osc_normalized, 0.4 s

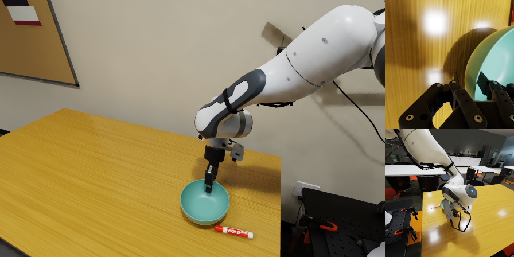R 556 -88 38, -2 39 -92, -1 92 39, 38. Camera 448 391 612, 29 -79 -53, -94 -34 0

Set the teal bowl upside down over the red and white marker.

[0.001, 0.011, -0.027, 0.000, 0.000, 0.000, 0.14]
